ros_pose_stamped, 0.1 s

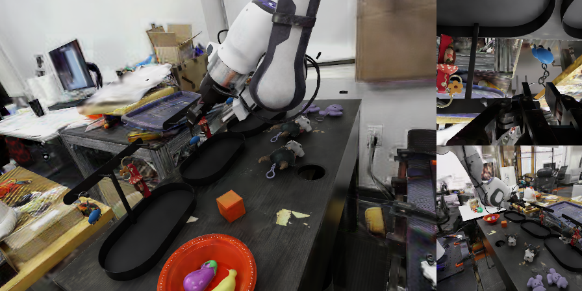R 687 42 192, 73 4 -68, -5 100 1, 23. Camera 243 539 449, 54 -70 -46, -84 -50 -22
pose: {position: {x: 0.6867, y: 0.0423, z: 0.1918}, orientation: {x: -0.021, y: 0.917, z: 0.014, w: 0.398}}
gripper: {position: 0.0233}

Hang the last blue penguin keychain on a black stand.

pose: {position: {x: 0.7017, y: 0.0453, z: 0.1973}, orientation: {x: -0.027, y: 0.908, z: 0.012, w: 0.418}}
gripper: {position: 0.0000}
